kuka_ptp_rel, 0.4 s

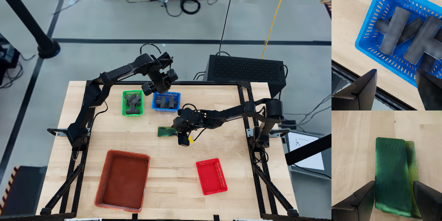R joints -10 104 49 9 -7 -7, 55 -26 47, 0 70 -71, 100 0 0, 40. L joints 35 131 122 -67 11 100, 260 25 128, 0 -32 -95, -39 87 -29, 39. Camera -297 13 1031, 43 0 -90, 1 -100 0

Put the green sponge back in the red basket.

R: PTP_REL {A1 1.44, A2 14.64, A3 34.24, A4 -43.50, A5 3.86, A6 -0.94}
R: GRIP(65.0)
L: PTP_REL {A1 4.65, A2 -0.08, A3 4.57, A4 -8.55, A5 6.30, A6 -20.34}
L: GRIP(42.8)
